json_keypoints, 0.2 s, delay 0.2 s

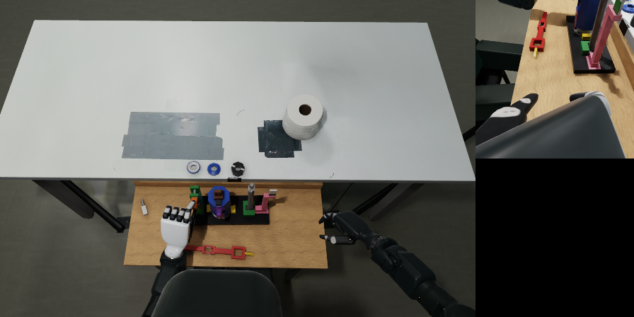R 375 -279 66, -3 85 -53, 100 3 0, 35, tips -17 86 195, -10 135 187, -19 101 133, -40 110 125, -61 122 120. L 418 111 117, 75 -66 0, -1 0 100, 39, tips 62 88 162, 54 160 157, 50 112 118, 72 114 107, 94 120 97. Camera 77 -37 1145, 44 2 -90, 5 -100 0
{"right": {"points": [378.2, -380.9, 129.5, 347.6, -279.9, 66.1, 402.6, -278.1, 66.4], "thumb": [-16.6, 85.8, 194.6], "index": [-9.6, 135.2, 187.1], "middle": [-18.6, 100.6, 133.4], "ring": [-40.0, 109.8, 125.4], "little": [-60.8, 122.2, 120.1]}, "left": {"points": [327.8, 189.8, 116.2, 418.1, 111.0, 146.0, 418.4, 111.0, 87.4], "thumb": [61.6, 88.1, 161.5], "index": [53.5, 160.4, 157.3], "middle": [50.3, 112.0, 117.9], "ring": [71.8, 114.1, 107.0], "little": [94.1, 119.6, 96.7]}}

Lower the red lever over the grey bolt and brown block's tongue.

{"right": {"points": [378.1, -381.0, 129.5, 345.0, -280.0, 66.2, 405.3, -278.1, 66.4], "index": [-9.7, 134.8, 187.0]}, "left": {"points": [329.0, 189.9, 117.9, 419.4, 111.0, 127.7, 419.5, 111.1, 107.7], "thumb": [60.3, 101.8, 162.1], "index": [52.1, 153.1, 156.5], "middle": [50.3, 112.0, 117.8], "ring": [71.7, 114.1, 106.9]}}
